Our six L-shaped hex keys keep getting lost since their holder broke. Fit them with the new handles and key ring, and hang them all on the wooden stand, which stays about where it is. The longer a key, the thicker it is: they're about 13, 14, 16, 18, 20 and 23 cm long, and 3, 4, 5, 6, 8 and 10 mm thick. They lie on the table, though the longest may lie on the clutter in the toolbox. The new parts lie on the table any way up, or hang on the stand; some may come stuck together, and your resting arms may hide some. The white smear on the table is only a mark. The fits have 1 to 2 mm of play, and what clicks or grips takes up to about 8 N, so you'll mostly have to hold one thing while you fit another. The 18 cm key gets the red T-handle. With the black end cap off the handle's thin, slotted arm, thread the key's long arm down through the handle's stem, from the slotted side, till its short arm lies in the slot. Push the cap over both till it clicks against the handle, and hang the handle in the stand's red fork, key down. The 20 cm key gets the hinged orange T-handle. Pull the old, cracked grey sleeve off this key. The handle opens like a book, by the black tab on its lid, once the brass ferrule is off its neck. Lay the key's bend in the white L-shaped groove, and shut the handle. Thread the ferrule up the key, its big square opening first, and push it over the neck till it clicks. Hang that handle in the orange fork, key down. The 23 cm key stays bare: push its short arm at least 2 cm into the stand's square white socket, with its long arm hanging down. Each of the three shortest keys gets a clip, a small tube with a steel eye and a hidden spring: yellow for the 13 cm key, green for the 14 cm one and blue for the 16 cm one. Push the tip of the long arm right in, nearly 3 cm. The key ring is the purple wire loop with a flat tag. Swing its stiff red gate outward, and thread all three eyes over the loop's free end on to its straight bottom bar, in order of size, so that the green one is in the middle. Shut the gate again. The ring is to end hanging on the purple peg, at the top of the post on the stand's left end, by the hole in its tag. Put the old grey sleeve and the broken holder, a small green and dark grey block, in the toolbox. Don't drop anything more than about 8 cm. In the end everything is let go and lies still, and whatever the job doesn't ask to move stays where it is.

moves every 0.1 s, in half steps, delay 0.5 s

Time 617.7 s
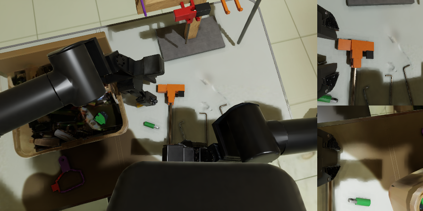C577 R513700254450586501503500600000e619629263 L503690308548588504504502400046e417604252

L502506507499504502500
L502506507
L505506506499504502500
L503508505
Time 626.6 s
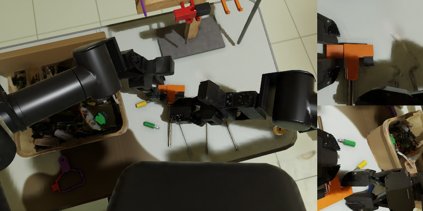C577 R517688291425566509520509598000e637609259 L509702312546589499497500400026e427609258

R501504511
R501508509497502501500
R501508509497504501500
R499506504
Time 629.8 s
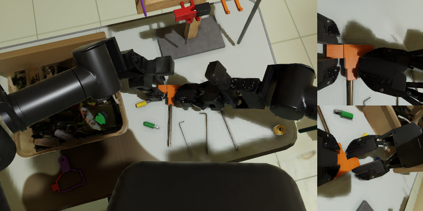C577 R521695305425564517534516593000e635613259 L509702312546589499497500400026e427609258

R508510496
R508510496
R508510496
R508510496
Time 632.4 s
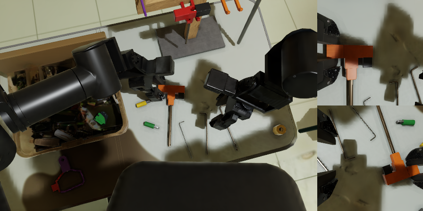C577 R553690288476597499533509594050e632605268 L509702312546589499497500400026e427609258

R570506491493494462500
R571506493494494460500e460454546
R571506493496496461500e456456545
R575504495496496461500
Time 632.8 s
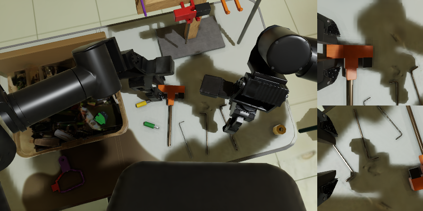C577 R564690285502600493531506595050e624605277 L509702312546589499497500400026e427609258

R576506493493494462500
R544504499497496478500
R539504498498498480500e463474524
R541502496497498478500e454472527
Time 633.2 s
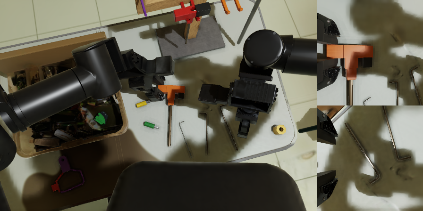C577 R578691281528595488528503596050e617599286 L509702312546589499497500400026e427609258

R544500499497496476500
R525502500498498487500
R519502500499498489500
R519502500499498489500
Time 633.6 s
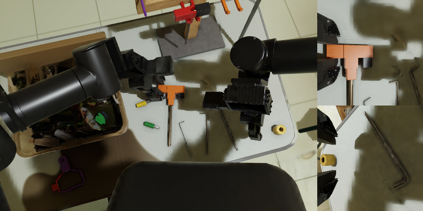C577 R590692279548586485526502597050e609595292 L509702312546589499497500400026e427609258

R521502500499498489500e469486513
R516502501499500491500e469484513
R512498502501498492500
R510500501500500494500
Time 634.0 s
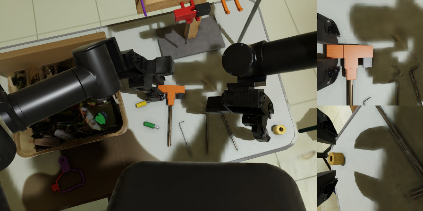C577 R597693278559579484524501597050e602592295 L509702312546589499497500400026e427609258

R508500501499500496500
R508500501499500496500e477490507
R509500497498498493500e472488510
R505498504
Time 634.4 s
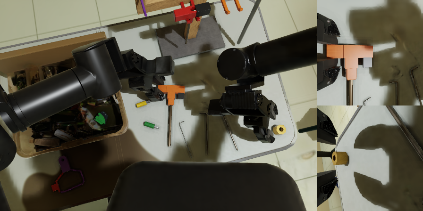C577 R601693278565574484523501597050e597591297 L509702312546589499497500400026e427609258

hold
hold
hold
hold
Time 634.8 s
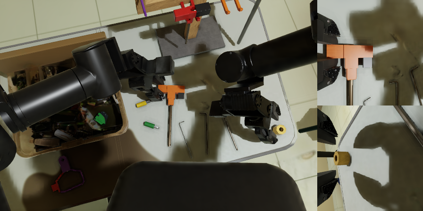C577 R603693277568571483523501597050e595590298 L509702312546589499497500400026e427609258

R507512498
R514522496
R513520492
R508516494e493498502
R509514497e488492505
R511508499
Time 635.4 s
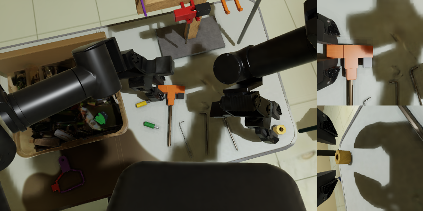C577 R604694277569570484522500597050e593590299 L509702312546589499497500400026e427609258

R511508497
R508508496
R504506495e488492505
R503506497e484488505
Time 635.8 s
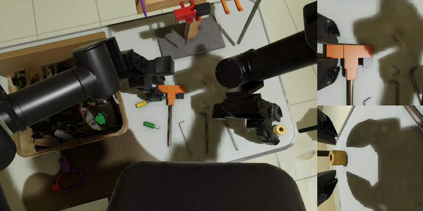C577 R606698277569570483523500597050e593592298 L509702312546589499497500400026e427609258

R506504500
R509504499
R505504497500500500460
R503502497500502500460
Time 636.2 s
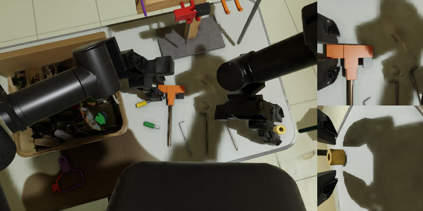C577 R608699276569570483523500597050e593592298 L509702312546589499497500400026e427609258

R501502498500500500460e493494502
R500500500500500500470e491494503
R500500500500500500470
R500500500500500500470
